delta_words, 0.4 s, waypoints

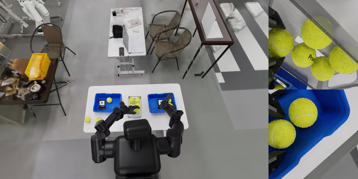R 422 1570 597, 50 83 23, 75 -29 -60, 76. L 31 1544 539, 57 78 25, 53 -58 62, 62. Camera 1602, 0 89 46, 100 0 0

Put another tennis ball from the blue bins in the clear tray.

R right 1 up 4 away 2 tipaway 0 close 25 L right 1 down 14 away 2 tipaway 0 open 13
